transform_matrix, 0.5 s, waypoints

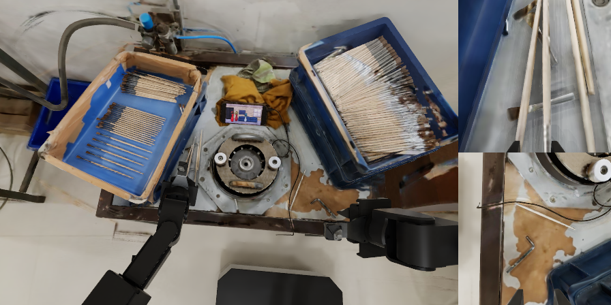R 512 42 303, 23 28 -93, 96 8 26, 17. L 614 430 35, 64 5 -76, -7 -99 -12, 17. Base. Camera 457 281 886, 29 1 -96, 9 -100 1
right matrix: -0.145 0.962 0.232 0.512 0.958 0.078 0.277 0.042 0.248 0.262 -0.933 0.303; gripper: 0.017
left matrix: 0.764 -0.068 0.642 0.614 -0.132 -0.990 0.052 0.430 0.632 -0.125 -0.765 0.035; gripper: 0.017
base: 0.000 0.000 0.000

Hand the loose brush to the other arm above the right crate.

right matrix: -0.144 0.962 0.232 0.513 0.958 0.077 0.277 0.042 0.249 0.262 -0.933 0.303
left matrix: 0.763 -0.068 0.643 0.615 -0.135 -0.989 0.054 0.429 0.633 -0.128 -0.764 0.033; gripper: 0.016
